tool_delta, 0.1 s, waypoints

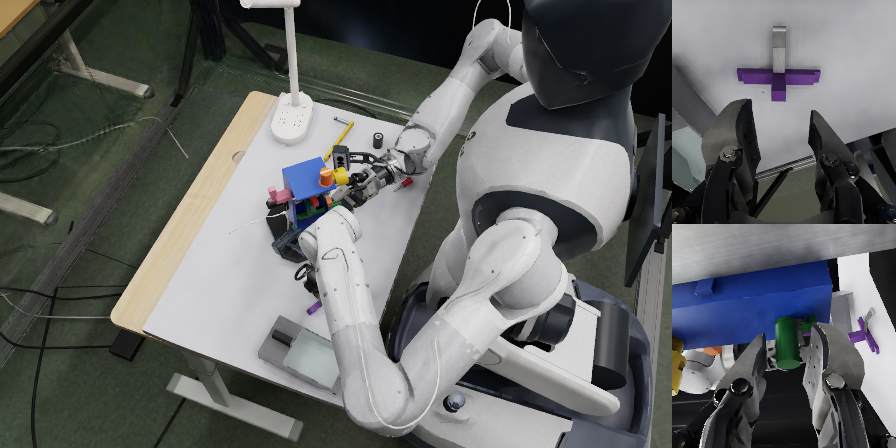R 2 1121 777, -80 1 -60, 10 99 -12, 27. L -26 1161 585, -7 99 9, 71 -2 70, 37. Camera 1244, 0 84 54, 100 0 0

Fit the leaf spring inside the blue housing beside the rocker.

R500499500500501500501 L500498505500488504501
